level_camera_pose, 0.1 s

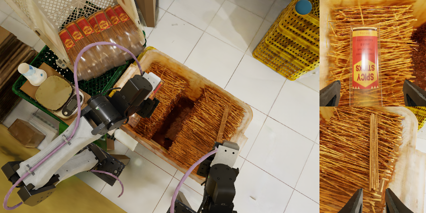R 178 651 18, 28 65 71, 95 -8 -30, 24. L -48 674 205, 33 82 47, 81 0 -59, 67. Camera 925, -1 97 24, 100 1 0
R545663254528565571595492470024 L488668301533582547581500441067

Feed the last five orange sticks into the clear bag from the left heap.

R545663254528565571595492470025 L488669302533582546581500441066
